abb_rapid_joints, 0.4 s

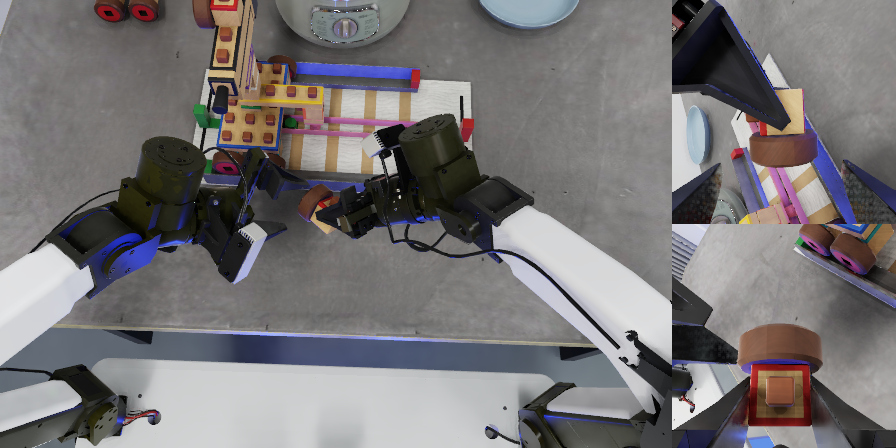R joints 33 83 56 -20 -37 19, 257 -7 151, 9 80 -59, 55 -53 -64, 31. L joints -36 70 49 -18 21 94, 255 45 175, 35 -72 -60, -48 41 -77, 70. Camera -2 -28 795, 35 2 -94, 3 -100 -1
T_ROB_R: MoveAbsJ [33.3,83.2,56.3,-19.6,-36.8,19.2], vmax, fine, tool0;
T_ROB_R: g_MoveTo 31.0;
T_ROB_L: MoveAbsJ [-36.3,69.7,49.0,-18.4,20.8,94.1], vmax, fine, tool0;
T_ROB_L: g_MoveTo 70.4;

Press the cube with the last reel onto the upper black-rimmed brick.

T_ROB_R: g_MoveTo 0.0;
T_ROB_L: MoveAbsJ [-38.8,73.4,48.2,-12.9,17.7,90.4], vmax, fine, tool0;
T_ROB_L: g_MoveTo 70.1;
